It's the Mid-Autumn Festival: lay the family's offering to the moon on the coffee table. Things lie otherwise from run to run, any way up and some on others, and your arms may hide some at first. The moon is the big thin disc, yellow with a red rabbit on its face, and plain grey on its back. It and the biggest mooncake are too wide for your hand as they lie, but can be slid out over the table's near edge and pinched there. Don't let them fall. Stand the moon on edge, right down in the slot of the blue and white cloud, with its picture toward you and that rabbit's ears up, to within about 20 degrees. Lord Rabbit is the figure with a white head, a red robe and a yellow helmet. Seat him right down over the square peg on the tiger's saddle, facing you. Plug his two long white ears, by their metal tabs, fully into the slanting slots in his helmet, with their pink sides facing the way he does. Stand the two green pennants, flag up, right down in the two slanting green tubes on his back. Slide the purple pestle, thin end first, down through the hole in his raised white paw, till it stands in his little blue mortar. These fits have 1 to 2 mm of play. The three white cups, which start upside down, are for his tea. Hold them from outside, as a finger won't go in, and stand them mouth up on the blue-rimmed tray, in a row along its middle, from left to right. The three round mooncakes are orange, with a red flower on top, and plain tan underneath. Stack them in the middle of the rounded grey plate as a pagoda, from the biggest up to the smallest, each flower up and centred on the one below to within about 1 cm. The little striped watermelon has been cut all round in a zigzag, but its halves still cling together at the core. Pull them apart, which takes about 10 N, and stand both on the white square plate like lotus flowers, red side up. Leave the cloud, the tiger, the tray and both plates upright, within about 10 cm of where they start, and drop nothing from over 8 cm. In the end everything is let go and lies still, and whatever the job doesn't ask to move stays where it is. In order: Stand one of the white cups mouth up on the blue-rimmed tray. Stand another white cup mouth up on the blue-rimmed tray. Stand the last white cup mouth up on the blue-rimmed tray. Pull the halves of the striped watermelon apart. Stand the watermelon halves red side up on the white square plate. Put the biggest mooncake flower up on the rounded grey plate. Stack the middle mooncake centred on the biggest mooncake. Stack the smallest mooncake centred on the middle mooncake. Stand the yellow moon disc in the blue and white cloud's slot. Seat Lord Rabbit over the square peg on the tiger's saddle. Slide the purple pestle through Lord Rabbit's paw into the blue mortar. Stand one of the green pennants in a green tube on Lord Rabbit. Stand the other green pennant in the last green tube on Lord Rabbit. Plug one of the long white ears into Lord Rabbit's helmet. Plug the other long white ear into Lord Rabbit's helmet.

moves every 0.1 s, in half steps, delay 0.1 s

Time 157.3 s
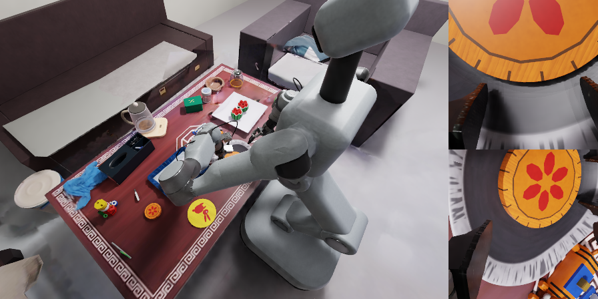C555 R540721410449584482421446472066e664664445 L500753398516599504526500403059e465644314

L503508499
L501508498
L501508498
L503508499
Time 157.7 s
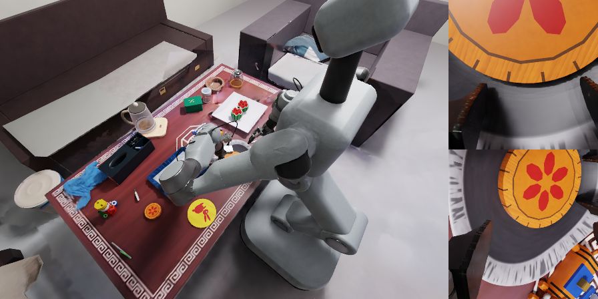C555 R540721410449584482421446472066e664664445 L500754399516599504526500403059e465645314

L503508497
L503508497
L501506496
L500500500
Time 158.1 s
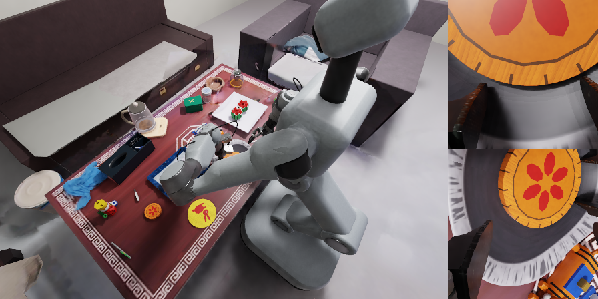C555 R540721410449584482421446472066e664664445 L501754399517599504525500403059e465645314

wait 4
L499500497
L500498494
L509498497
L518500501
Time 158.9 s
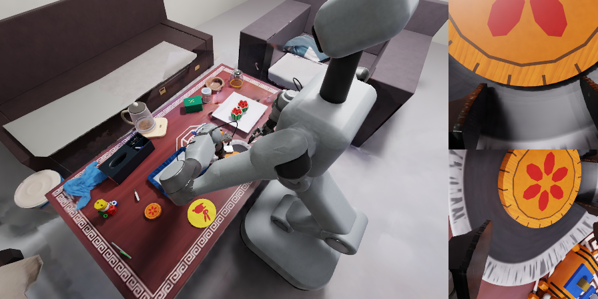C555 R540721410449584482421446472066e664664445 L501754399516599504526499403059e466645315

L525500506
L530502505
L520502504
L513500500
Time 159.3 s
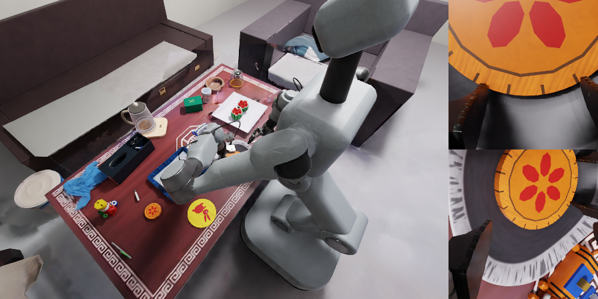C555 R540721410449584482421446472066e664664445 L504754400516599504526500403059e466646315

L503482497501502498514
L499464497501502498514
L490438499502500501523
L487424502502500501517
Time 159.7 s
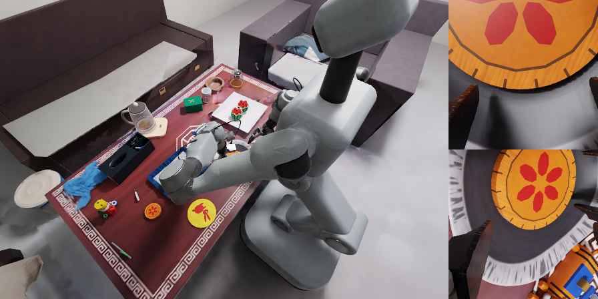C555 R540721410449584482421446472066e664664445 L504748398517599503526499403076e465643314

L485410502502500501524e491470476
L482402503502500501517e491466476
L490438505504500501510
L496478507
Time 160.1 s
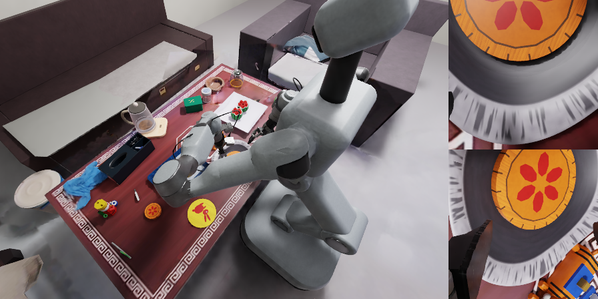C555 R540721410449584482421446472066e664664445 L501732399516599504526499403099e463638310

hold
hold
hold
L477502480499502502500
L454502461498504506500
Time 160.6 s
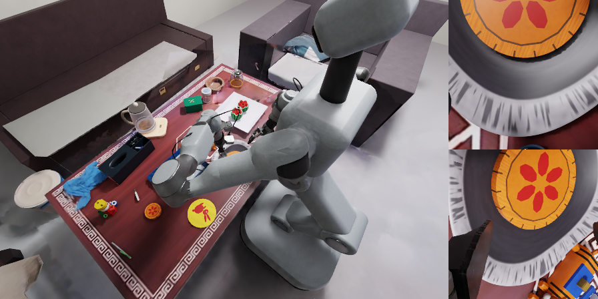C555 R540721410449584482421446472066e664664445 L500732397516599504525500403100e463636308

L462502467
L465500470501502504500
L455502461500504506500
L448502459498502508500
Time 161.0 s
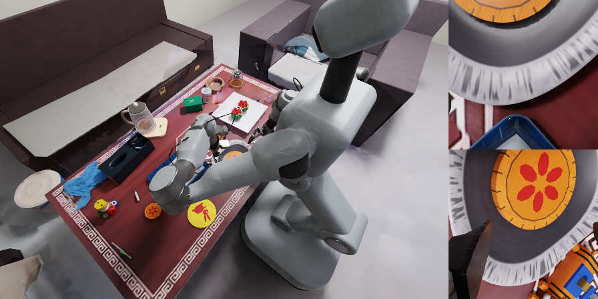C555 R540721410449584482421446472066e664664445 L490732389512599503523500403100e463633302

L452502460498502508500
L447502456498504508500
L446502452498504508500
L443502453500502508500
